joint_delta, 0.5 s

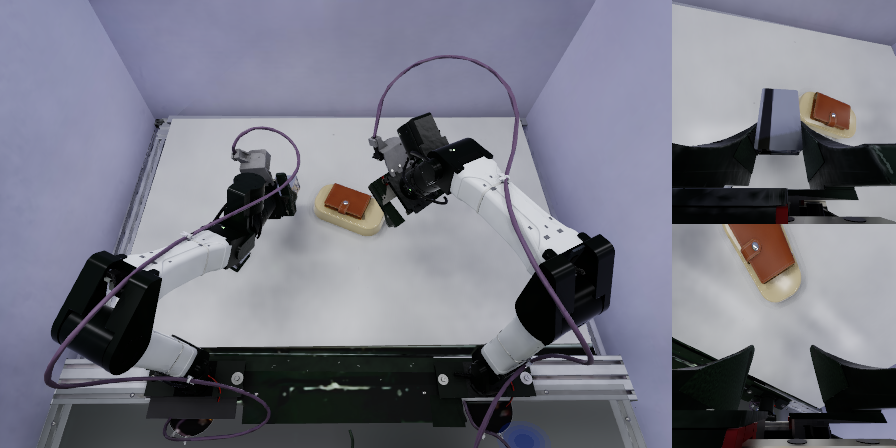R joints 25 96 86 -56 -5 -11, 329 -138 159, 34 26 -91, 61 -79 0, 85. L joints -24 86 41 21 -9 -21, 396 140 119, 89 -23 -39, -13 -96 26, 55. Camera -111 11 849, 50 0 -86, 0 -100 0

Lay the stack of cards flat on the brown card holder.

R500502500500500500501 L428575522595453528486
